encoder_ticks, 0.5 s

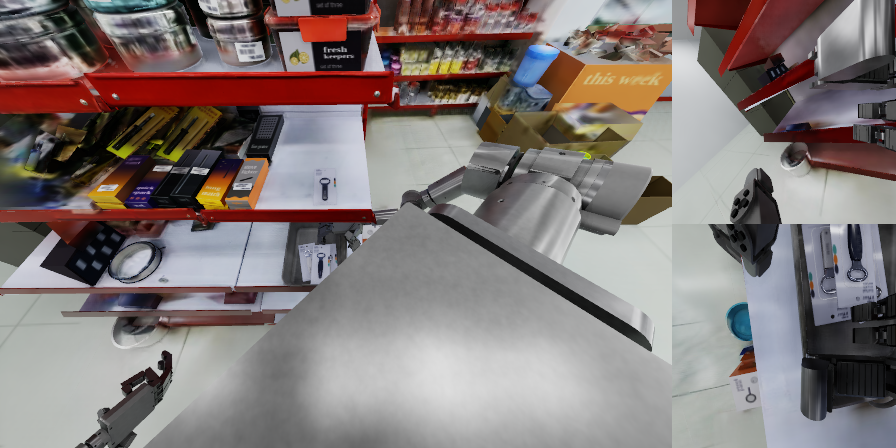R joints -105 35 -139 93 -132 -27 -21, 345 -369 68, -19 0 -98, -98 -8 19, 121, tips -60 -29 152, -100 -166 146, -77 -188 143, -6 -90 64. L joints -110 -70 -152 2 -33 -69 60, 494 432 -28, 85 45 -28, 41 -89 -22, 129, tips -62 47 147, -94 191 126, -74 219 119, -11 105 32. Torso joints 21. Base. Head -45 55. Camera 43 -43 802, 42 -40 -81, -70 -71 -2
856,2446,472,3109,546,1742,1807,121,-60,-29,152,-100,-166,146,-77,-188,143,-6,-90,64,799,1255,321,2071,1668,1268,2732,129,-62,47,147,-94,191,126,-74,219,119,-11,105,32,21,0,0,2048,1537,2673

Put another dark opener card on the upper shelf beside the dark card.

923,2392,418,3104,518,1739,1971,124,-60,-30,152,-100,-166,146,-77,-187,143,-6,-90,64,799,1255,321,2071,1668,1268,2732,129,-62,47,147,-95,192,126,-74,219,119,-11,105,32,21,0,0,2048,1538,2673
